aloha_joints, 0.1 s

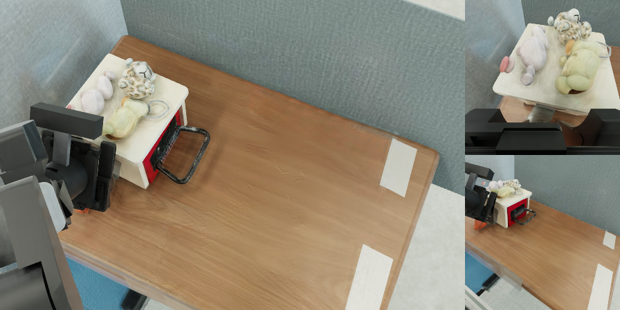R joints 48 93 32 11 27 27, 262 201 23, 72 12 -68, 18 -98 2, 54. Camera 1 -162 846, 43 20 -88, 43 -90 0
[0.835, 1.620, 0.552, 0.199, 0.473, 0.476, 0.73]

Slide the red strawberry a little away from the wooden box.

[0.855, 1.435, 0.623, -0.070, 0.486, 0.494, 0.73]
